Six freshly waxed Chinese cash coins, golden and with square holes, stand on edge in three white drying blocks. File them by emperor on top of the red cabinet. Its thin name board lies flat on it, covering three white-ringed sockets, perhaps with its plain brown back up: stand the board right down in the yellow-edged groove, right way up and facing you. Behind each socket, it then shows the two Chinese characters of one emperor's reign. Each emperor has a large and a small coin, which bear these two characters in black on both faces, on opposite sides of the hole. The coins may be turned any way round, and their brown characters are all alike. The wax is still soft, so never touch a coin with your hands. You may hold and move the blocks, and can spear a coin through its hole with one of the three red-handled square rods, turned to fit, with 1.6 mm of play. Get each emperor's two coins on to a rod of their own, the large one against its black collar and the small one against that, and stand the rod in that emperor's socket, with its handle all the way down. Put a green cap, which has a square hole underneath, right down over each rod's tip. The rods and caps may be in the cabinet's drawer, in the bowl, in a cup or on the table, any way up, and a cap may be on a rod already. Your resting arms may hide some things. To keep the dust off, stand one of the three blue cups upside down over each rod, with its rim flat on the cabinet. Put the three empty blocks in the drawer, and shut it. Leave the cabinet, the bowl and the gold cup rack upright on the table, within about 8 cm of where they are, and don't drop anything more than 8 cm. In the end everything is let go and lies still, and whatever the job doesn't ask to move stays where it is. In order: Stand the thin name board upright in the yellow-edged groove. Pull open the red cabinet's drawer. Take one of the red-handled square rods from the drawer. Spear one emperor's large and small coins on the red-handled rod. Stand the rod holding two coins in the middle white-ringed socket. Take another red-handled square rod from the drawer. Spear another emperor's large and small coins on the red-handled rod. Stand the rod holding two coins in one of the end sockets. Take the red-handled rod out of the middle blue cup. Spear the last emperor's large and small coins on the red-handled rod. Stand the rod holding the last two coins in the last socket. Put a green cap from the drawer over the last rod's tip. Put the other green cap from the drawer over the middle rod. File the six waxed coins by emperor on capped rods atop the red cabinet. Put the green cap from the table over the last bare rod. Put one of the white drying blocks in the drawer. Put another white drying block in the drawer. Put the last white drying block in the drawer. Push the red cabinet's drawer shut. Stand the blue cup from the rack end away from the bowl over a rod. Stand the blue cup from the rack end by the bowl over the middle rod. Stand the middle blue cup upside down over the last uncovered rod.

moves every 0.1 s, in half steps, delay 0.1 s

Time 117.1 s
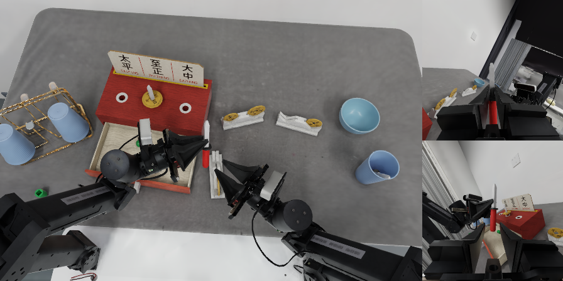C567 R508669305422488561553539576032 L501659318592480535522453415010

L498490504
L498494504
L498496502
hold
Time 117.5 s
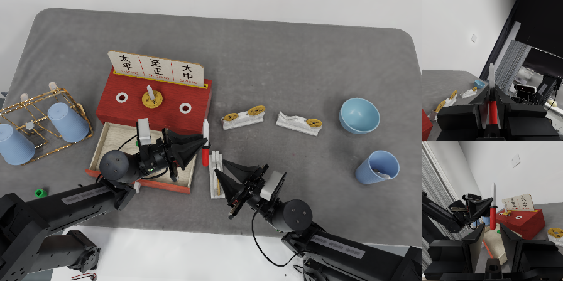C567 R508669305422488561553539576032 L500658319591479535523454414010

hold
R487500511
R475500520500500502500
R475496520500502504500
R487492511
R489490509
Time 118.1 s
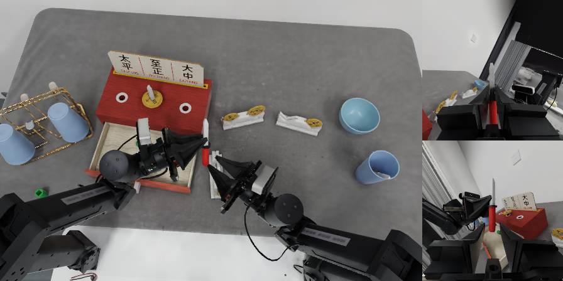C567 R503669309422488561553540575032 L500658319591479535523454414010

R487494511
R487496511
R489496509
R490494507
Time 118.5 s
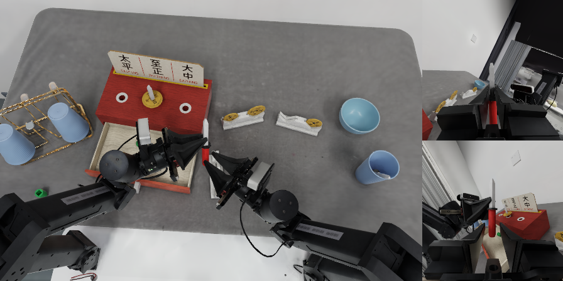C567 R501669311422488562553540575032 L500658319591479535523454414010

R490494507
R490496507
R494498506500500500467
R498500502500500500467
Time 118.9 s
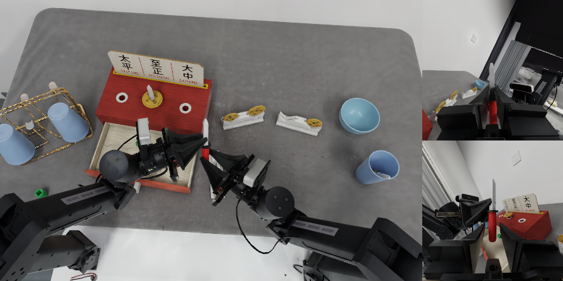C567 R499668312422488562553540575017 L500658319591479535523454414010

R500502500500500500481
R502502500500500500485
R502502500500500500484
R502502500500500500484
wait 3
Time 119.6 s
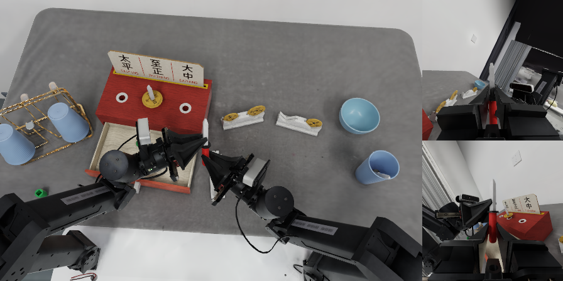C567 R499668312422487561553540575016 L500658319591479535523454414010

hold
L500500500498500500518
L500500500498500500518
L500502500498500500513
L500504502
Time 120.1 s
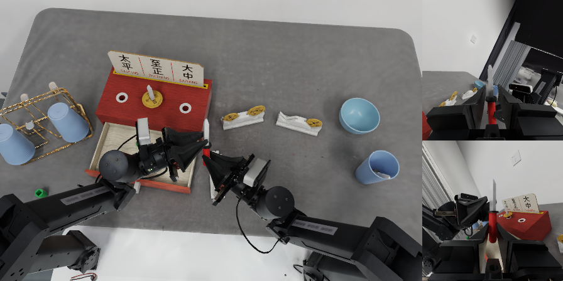C567 R500669312422488562553540575016 L500657318591479535522454414026

R498496500 L500504502
L502506502
L502504500
hold
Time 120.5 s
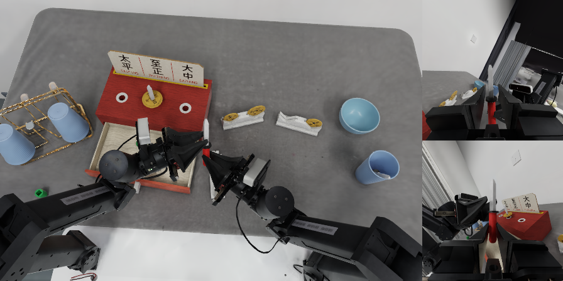C567 R500669312422488562553540575016 L500658319591479536523453414026

hold
L477508491
L453512481
R512514497505496486490 L441514474502500502500
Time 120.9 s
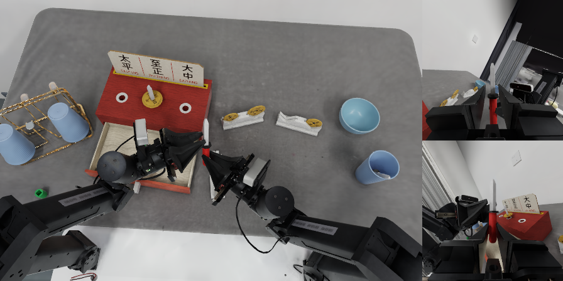C567 R500668312422488562553540575016 L496659318590480537524453415026

R526526496508492470490 L442514470502502504500
R533540492510490461490 L444522471497500514500
R531548490511488457490 L448528471493500524500
R531550490511486457490 L452538473490498533500
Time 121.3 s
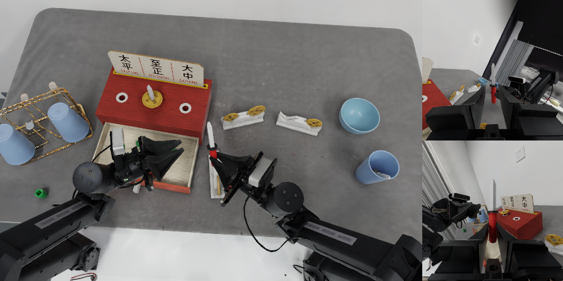C567 R506673312418499558556525579016 L484660313591485539529455416026

R531546488511486459490 L452548473487496541500
R531546488511486459490 L452550473487496543500
R533544488513488459490 L450548471487496543500
R533542490513488459490 L450548469487498541500
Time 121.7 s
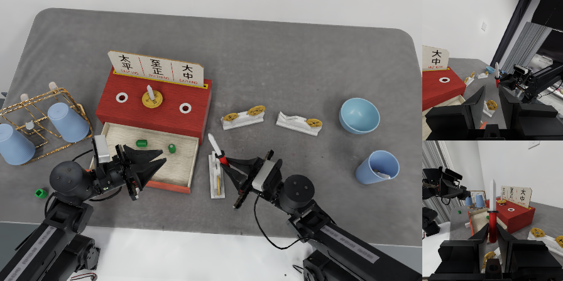C567 R513681310417519552554503584016 L472667308589513544545459421026

R533540492513486459490 L448544469489498541500
R533540490513486459490 L448542467489498541500
R533538488513486459490 L450540465492498540500
R535538490513486459490 L472526474495502524500
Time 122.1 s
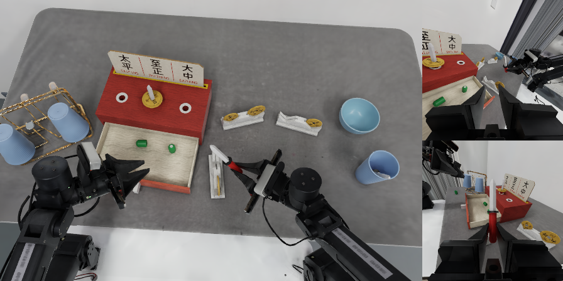C567 R520688309421536549546483587016 L462674304581537546558466426026

R535538490512486461490 L491512483499504510500
R535538490512486461490 L500498494504504502500
R535534490512486461490 L502494496
R535534490512486461490 L502494498
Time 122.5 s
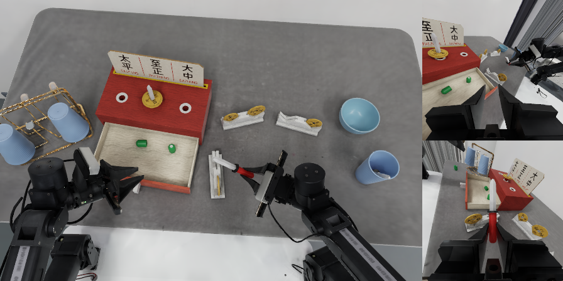C567 R527695308428552547533466588016 L462675302580540545558467426026

R537534492512488461490 L502494498
R537536492512488461490 L502494498
R538534494512488461490 L502496498
R538532494512488461490
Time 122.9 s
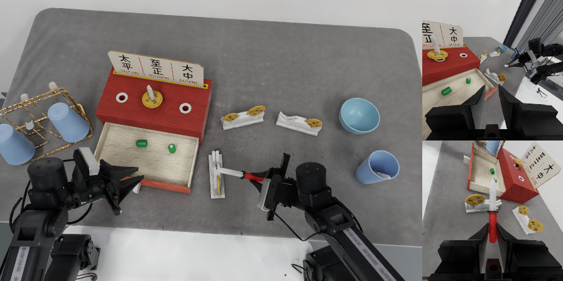C567 R534701307439564546519455587016 L462675302580539545557468425026

R538532494512488461490
R522520495507492476490
R520518497507492478490
R520520495507492478490
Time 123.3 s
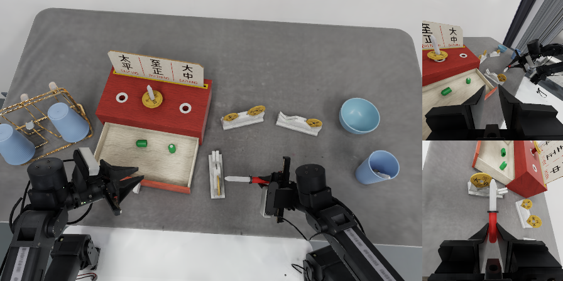C567 R540705307450572548503446584016 L462674302581539545557468425026

R520522493505492478490
R504518494503494486490
R490514495500496494490
R486510497
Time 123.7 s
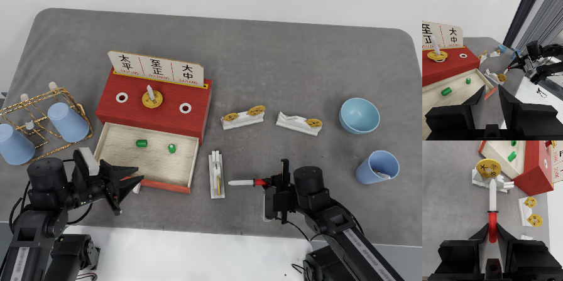C567 R541709306455576548495445583016 L462674302581539545557468425026

R486508499500500500490
R484508499
R484508499500502500490
R490504499
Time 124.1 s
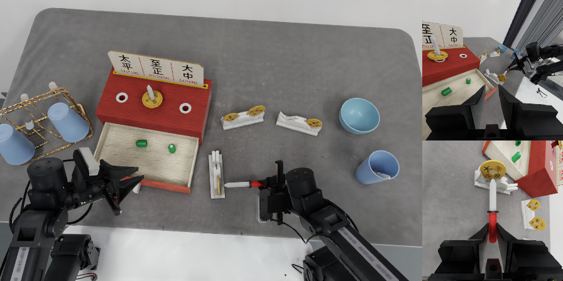C567 R538710305457576548494444583016 L462674302581539545557468424026

R496500500
hold
hold
hold
